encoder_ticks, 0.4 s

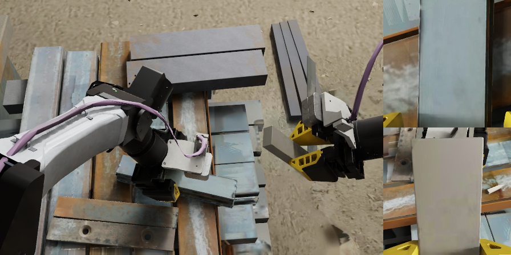R joints -1 98 77 -63 -56 -82, 326 -145 186, 7 83 -55, 100 -9 -1, 32. L joints -25 120 85 -46 25 75, 350 40 35, -6 -44 -90, -98 19 -2, 61. Camera 48 9 735, 50 1 -86, 1 -100 0
2042,3163,2921,1335,1409,1117,32,1764,3416,3010,1522,2335,2896,61

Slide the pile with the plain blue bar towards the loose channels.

2042,3163,2919,1335,1409,1117,0,1766,3443,3002,1521,2327,2900,61
